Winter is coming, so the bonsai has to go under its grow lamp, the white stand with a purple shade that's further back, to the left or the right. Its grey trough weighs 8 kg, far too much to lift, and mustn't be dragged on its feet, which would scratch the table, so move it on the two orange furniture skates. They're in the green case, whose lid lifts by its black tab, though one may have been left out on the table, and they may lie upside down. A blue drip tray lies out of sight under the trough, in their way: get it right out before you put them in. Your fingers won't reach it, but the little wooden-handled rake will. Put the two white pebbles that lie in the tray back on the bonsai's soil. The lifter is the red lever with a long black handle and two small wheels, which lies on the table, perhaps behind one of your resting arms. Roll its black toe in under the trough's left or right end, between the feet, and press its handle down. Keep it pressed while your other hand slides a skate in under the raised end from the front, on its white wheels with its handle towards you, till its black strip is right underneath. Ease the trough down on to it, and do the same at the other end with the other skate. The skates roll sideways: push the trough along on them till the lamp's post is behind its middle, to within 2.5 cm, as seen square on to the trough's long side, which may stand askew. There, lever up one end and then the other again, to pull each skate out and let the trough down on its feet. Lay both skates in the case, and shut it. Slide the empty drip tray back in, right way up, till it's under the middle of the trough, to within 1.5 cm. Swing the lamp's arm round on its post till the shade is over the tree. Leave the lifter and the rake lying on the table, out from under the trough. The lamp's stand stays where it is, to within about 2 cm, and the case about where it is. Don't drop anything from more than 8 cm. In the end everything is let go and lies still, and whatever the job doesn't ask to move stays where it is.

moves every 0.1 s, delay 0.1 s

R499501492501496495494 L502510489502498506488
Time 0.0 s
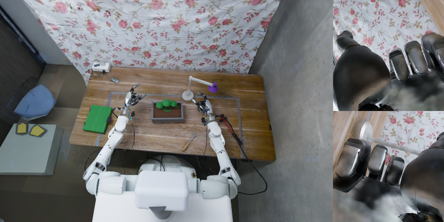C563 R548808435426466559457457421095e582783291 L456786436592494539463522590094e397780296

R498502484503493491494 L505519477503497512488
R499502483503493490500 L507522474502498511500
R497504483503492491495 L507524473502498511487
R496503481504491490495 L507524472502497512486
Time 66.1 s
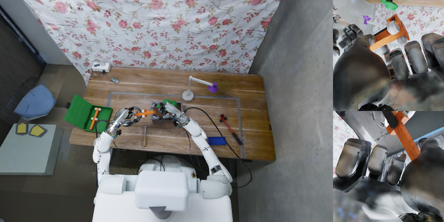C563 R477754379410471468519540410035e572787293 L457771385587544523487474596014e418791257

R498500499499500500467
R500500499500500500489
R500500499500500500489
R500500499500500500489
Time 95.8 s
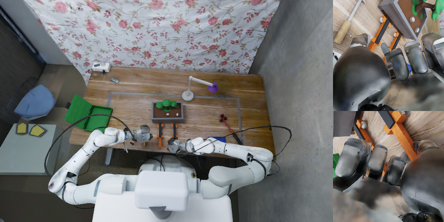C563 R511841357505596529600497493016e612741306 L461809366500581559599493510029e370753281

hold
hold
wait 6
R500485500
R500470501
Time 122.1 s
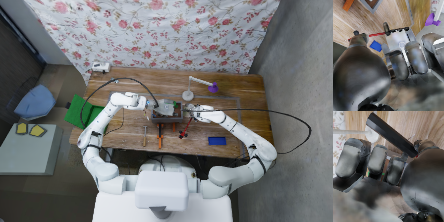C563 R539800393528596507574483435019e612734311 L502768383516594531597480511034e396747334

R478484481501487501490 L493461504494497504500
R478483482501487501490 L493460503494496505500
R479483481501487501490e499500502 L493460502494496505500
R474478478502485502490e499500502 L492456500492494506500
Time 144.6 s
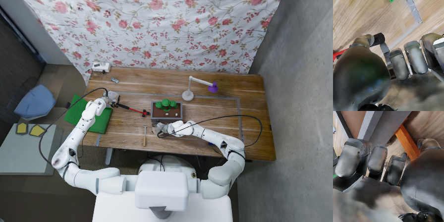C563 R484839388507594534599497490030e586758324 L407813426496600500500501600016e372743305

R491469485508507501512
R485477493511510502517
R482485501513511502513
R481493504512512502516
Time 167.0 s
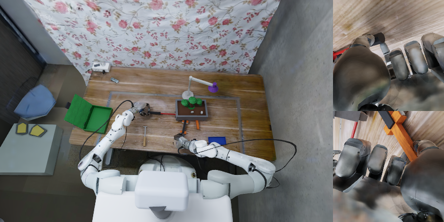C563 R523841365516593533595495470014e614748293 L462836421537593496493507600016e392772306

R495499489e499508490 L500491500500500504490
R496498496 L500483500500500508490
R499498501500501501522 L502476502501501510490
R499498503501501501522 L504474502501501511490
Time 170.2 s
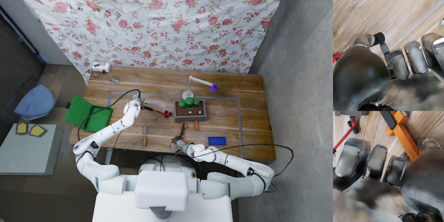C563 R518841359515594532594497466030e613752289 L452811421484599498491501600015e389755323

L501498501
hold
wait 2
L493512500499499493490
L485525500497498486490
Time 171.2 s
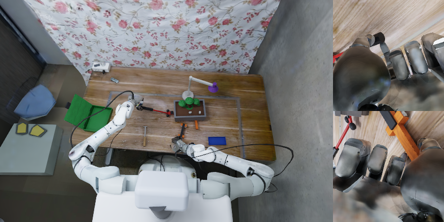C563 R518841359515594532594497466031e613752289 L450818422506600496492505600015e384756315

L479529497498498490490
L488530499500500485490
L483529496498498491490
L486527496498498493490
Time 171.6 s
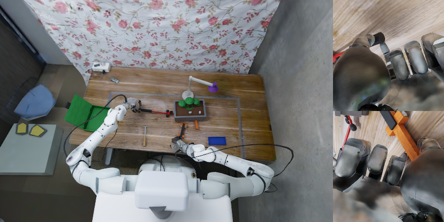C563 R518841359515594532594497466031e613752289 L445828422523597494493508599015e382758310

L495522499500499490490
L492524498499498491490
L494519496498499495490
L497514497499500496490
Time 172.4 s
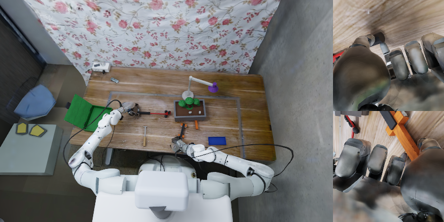C563 R518841359515594532594497466031e613752289 L442839422540592493494510599015e384762308

L498506498499500499515
L499504498500500500515
L499504498500499500510
L499504498
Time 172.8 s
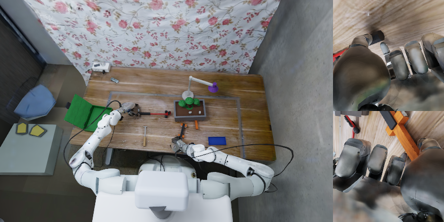C563 R518841359515594532594497466031e613752289 L442840422541591493494510599023e384763308

L499505497
L499503498
L499503498
L501505499502500496500
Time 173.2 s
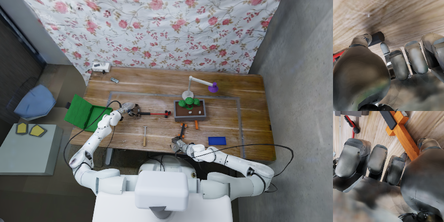C563 R518841359515594532594497466031e613752289 L442840422541591493493510599024e384763308

L502506499504499492500
L501509498504498491500
L500507498502498495474
L499503499500499499474
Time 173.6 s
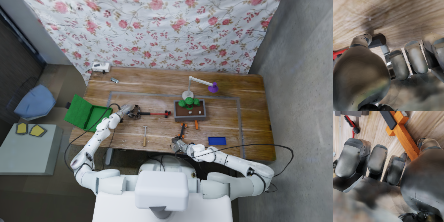C563 R518841359515594532594497466031e613752289 L443842421550587498493506600022e385765306

L499500500500500500485
L500500500500500500485
L500500500500500500485
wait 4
R500485500 L500486500500501501490
R499469500 L501471499501502501490
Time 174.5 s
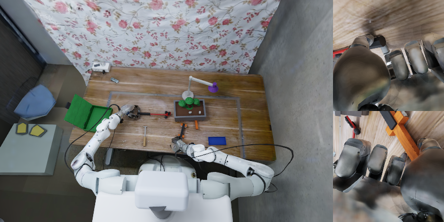C563 R518840359514594532594497466031e613752289 L443842421550587497493507600018e385765306

R492463509502495499500 L503469499503507503490
R484467515503490499500 L504476498504510505490
R480468518503489499500 L505481497504511506490
R487478514502493500500 L504486500503507503490
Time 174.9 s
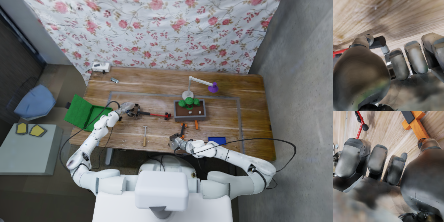C563 R514829360512594533597496475031e614749293 L444834419545589495503504600018e382761306

R486478516503493500500 L506487500503507503490
R483476515503490500500e491504518 L509487497504510505490
R477470518503488501500 L511484496505512505490
R486480514502493500500 L507487500503507503490
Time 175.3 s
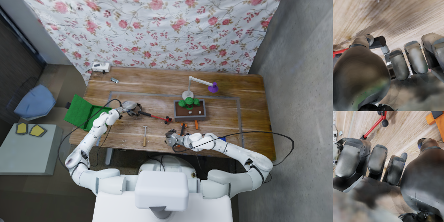C563 R507820364508593536599496488031e611749300 L446830417539592494515500599018e381758307

R486480515503492500505 L508488499503507504490
R482478515503489500505 L512487496504510505490
R478473518503488501500 L516483496504512505490
R476473521503488501500 L516483497504512505490
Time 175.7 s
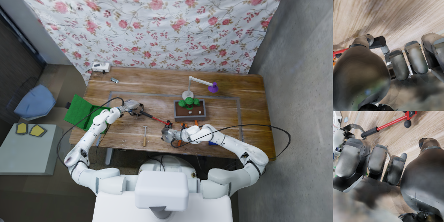C563 R500812369502592539600497503034e607749309 L450826415532594493527497596018e380756309

R475475522503487500500 L518482496505513506490
R478478520503488500500 L517484496505512505490
R481495522502490499500 L521482495506513505490
R483512526502492499500 L523481493506515507490
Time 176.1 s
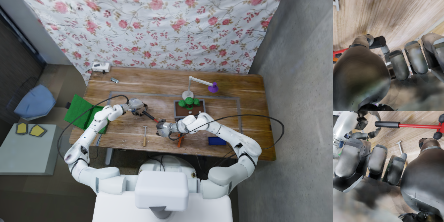C563 R491804377494591541598497520034e600747320 L456822412523597494544495590018e381754313

R489513516500495499500 L519485496504511504490
R496506504 L519484497505511504490
L522483493506515507490
L529479490507518508490
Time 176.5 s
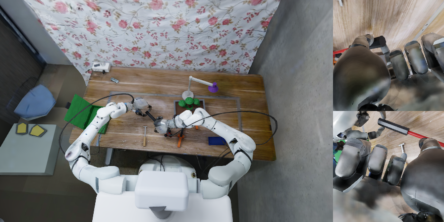C563 R488807382493591541596496526034e595748325 L462817409514599497559494580018e382752316

L531477492507518507490
L519484497504510504490
L517486498504509503490
L516488495505510505490
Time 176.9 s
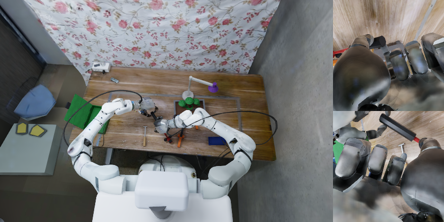C563 R488808382493591541596496526034e595748325 L471812405505600502574495567018e385750322

L520486494505511504490
L514489497503507502490
L510492498502505502490
L509493497503506503490
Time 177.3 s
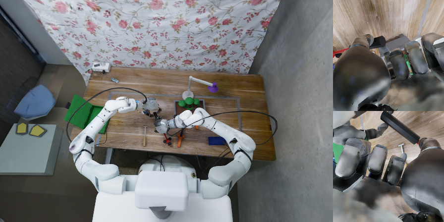C563 R488808382493591541596496526034e595748325 L476808403501600507581496558018e387749325

L511492496503506502490
L510492497502505502490
L508493498502505502490
L508493498502505502490
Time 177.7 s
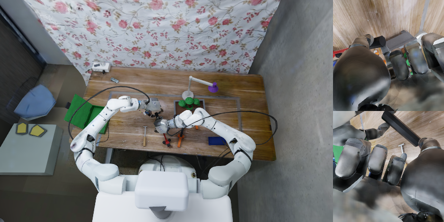C563 R488808382493591541596496526034e595748325 L479807401498600510585497552018e388749327

L508493498502505502490
L507494499502504501490
L505496500
L502497500
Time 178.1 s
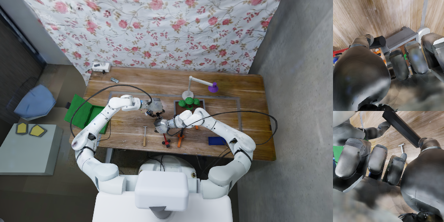C563 R488808382493591541596496526034e595748325 L481806401496599512588498548018e389748329

L502497500
L502498500
L502498500
L501498500
hold
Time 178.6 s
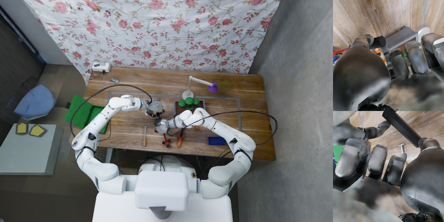C563 R488808382493591541596496526035e595748325 L481805401496599512588498547018e390748329

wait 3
R499506505501500501500
R499511508
R499513507
R498511505500500501500
R498507504
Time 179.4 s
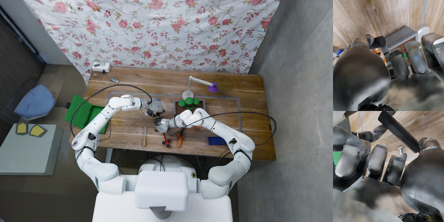C563 R488811385492590543596496526035e594749325 L481805401496599512588498547018e390748329

R499507501
R498507502
R498507502
R498507502
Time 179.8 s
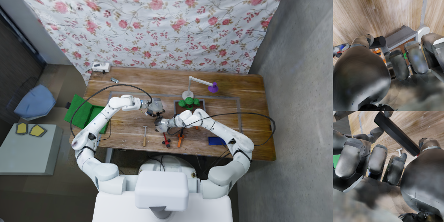C563 R488814387492590543596496526035e594750325 L481805401496599512588498547018e390748329

R498507502
R498504501499500501464
R499502500499500501464
R500500500500500500485
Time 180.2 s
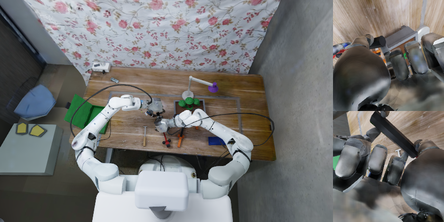C563 R487816387491590542596497526018e593751325 L481805401496599512588498547018e390748329

R500500500500500500485
R500500500500500500485
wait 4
L500500500500500500526
L500500500500500500526
L500500500500500500519
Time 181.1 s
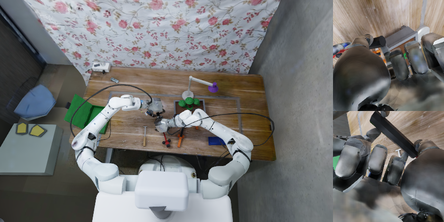C563 R487816387491590542596497526019e593751325 L481805401496599512588498547028e390748329

hold
hold
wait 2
L501488498
L501475497
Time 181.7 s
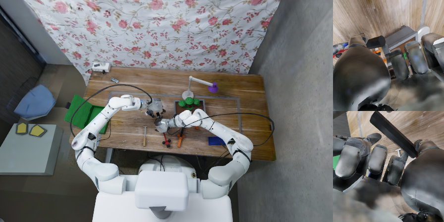C563 R487816387491590542596497526019e593751325 L481804400496599512588498547038e389747329

L500468499
L499468500
L499481500
L498493502
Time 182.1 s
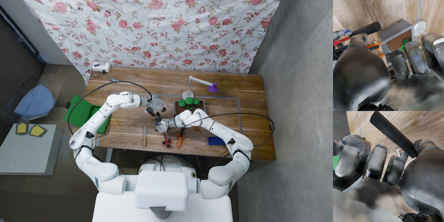C563 R487816387491590542596497526019e593751325 L482793399497599512588497547038e388744330

L497501501
L498502500
L498502500
L498502500
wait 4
R514497502500506501490
R529493504500513501490
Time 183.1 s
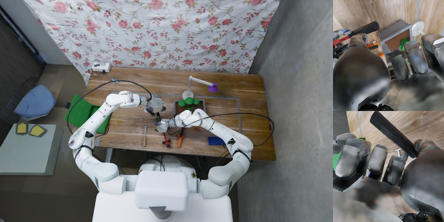C563 R488816387491590542597497525019e594750324 L482792399496599513588497547038e388743330

R529494505500512501490
R528495503499512499490
R532494503498514497490
R528495504498511497490
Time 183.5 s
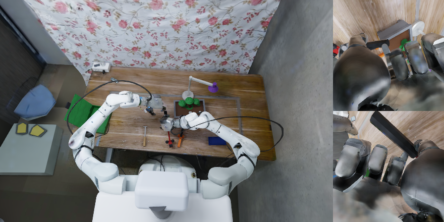C563 R499813388500591542600497507019e601749318 L482792399496599512588497547038e388743330

R528496504498511497490
R533496504498513497490
R530496505499512497490
R530497505499512497490
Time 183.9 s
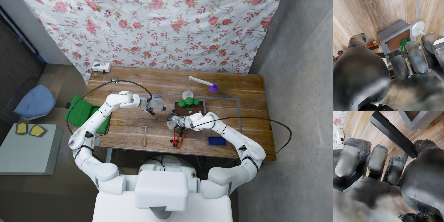C563 R512811390511592538599493490019e605747314 L482792399496599512588497547038e388743330

R532497504498512497490
R532498505499511497490
R532498506499512496490
R534499505498513496490
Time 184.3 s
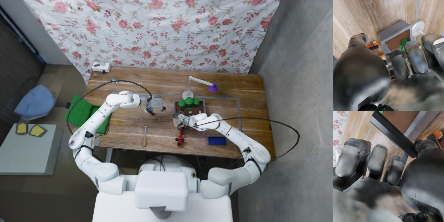C563 R524810391521592533596488474019e609744310 L482792399496599512588497547038e388743330

R531499506499512497490
R532499508499512497490 L513506499503501501500
R534500508498512497490 L526512498505502501500
R534500509498512496490 L533513493505504500500
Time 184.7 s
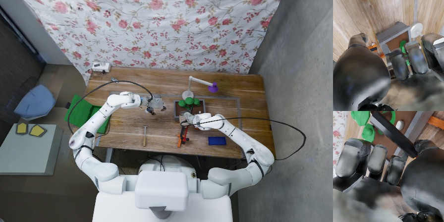C563 R537810392530592526589483458019e611742307 L483794400495599516588497547038e389744330

R535500510498512496490 L533513492505504500500
R534500511499513497490 L533513493505504501500
R536500513499513497490e501501496 L534513493504505501500
R535501512499512497490 L534512493504505501500
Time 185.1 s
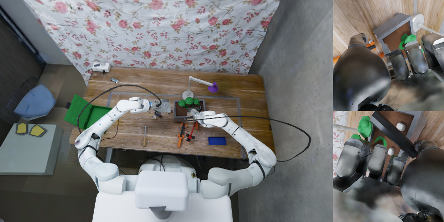C563 R551810396539590518580477444019e612740306 L495800398493597524590496543038e393750331

R535502512499512498490 L534512494505504500500
R534503511498513498490 L534513493505505500500
R523502508499508498490 L523508492502504500500
R522501509500507499490 L522507494502503500500
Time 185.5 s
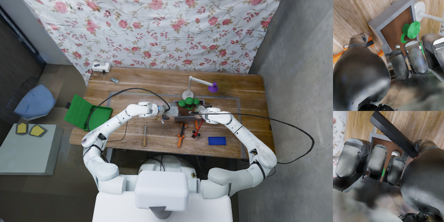C563 R564811399544589509568473432019e613740305 L506805396494595531592494538038e400754333

R528502510500510499490 L525510497504503501500
R536503513499513498490 L532514493505504501500
R523502508499508499490 L523509493502503500500
R522502508500507500490 L522508493502503500495
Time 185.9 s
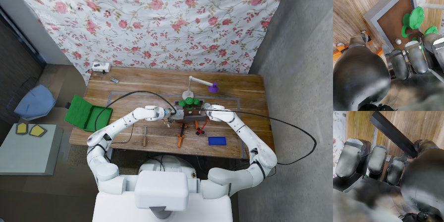C563 R575811403547588503559471424019e613740305 L515809395493593536594494534038e405757334

R528503510501510500490e499506498 L525511497505503501495
R537503512501513499490e499507498 L532514493505504501500
R522504506500508500490 L522509492502503500500
R521505506501508500490 L522509494503503500500
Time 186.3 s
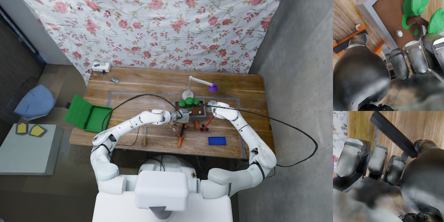C563 R586812406547588497548472417019e612741305 L523814393493590542595493530036e411760335

R527504510502511501490 L525512498506503501500
R533504512502513501490 L532516492505504501500
R532505513503513501490 L534517490505504501500
R530505514504514502490 L534518492506504502500
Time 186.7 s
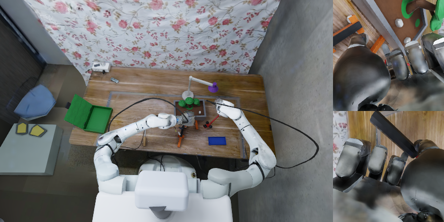C563 R597813410546589493535474410019e612742305 L532819392493586550596492526036e417763335

R525505512503512502490 L530517492505504501500
R522505512504512502490 L529520495506504501500
R519505514505512503490 L527523499506504502500
R516505512505510503490 L524522496504504501500
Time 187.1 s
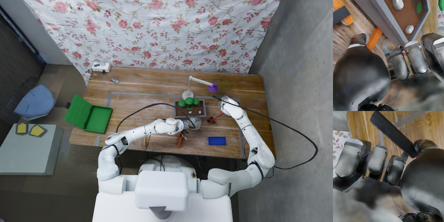C563 R607815414543590490521479404019e611743305 L542824392494581558597492522036e425766335

R513505511505511503490 L519518499503503501500e518507496
R510506511504511504490 L513516502503502501500
R508506509504510503490 L512514500502501500500
R506504506503506502490 L509509499
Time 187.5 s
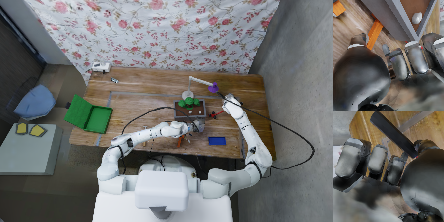C563 R613817419537592490504488401019e609746307 L549833392495577563598492517036e432768334

R502506504502504502490 L505505498
R500508504502504502490 L502501500
R499508504502504502490
R499508503501504501490
